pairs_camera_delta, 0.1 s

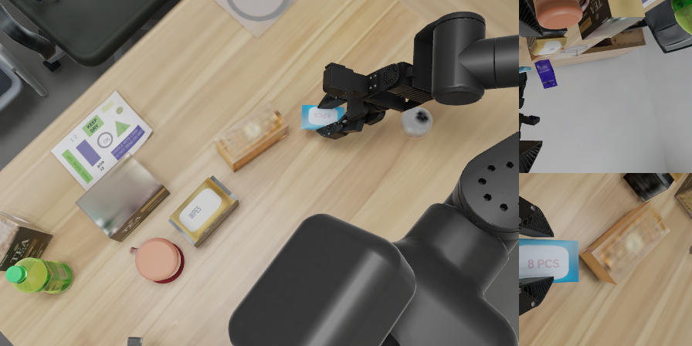R 135 -117 1056, -49 17 86, 7 -97 23, 47. L -212 275 865, 8 -99 12, 23 -10 -97, 108. Camera 1109, 0 -23 -97

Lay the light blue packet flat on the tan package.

R: position x=-42 y=+19 z=-39 rotation rx=+0.1 ry=-2.4 rz=-7.1 grip=-45 | L: position x=+0 y=+0 z=+0 grip=-1
